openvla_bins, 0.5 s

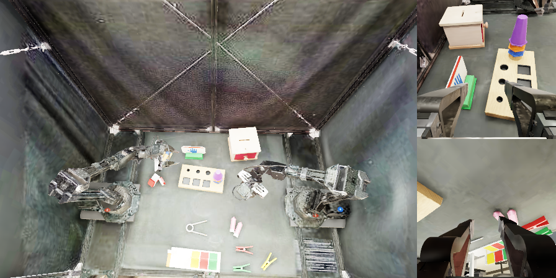R 178 263 1121, -27 71 65, 71 61 -36, 33. L -157 91 1165, 88 13 45, 7 92 -39, 50. Camera 1239, -1 -44 -90

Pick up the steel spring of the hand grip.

103 173 123 113 96 95 153 140 177 100 125 126 141 246
